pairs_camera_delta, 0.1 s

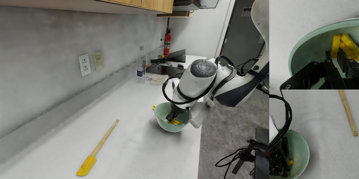R 185 139 654, -3 59 81, -69 57 -45, 17. Camera 456, 1 -88 -47

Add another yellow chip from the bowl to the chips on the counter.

position x=-4 y=+2 z=+3 rotation rx=+0.2 ry=+0.1 rz=+0.5 grip=+1
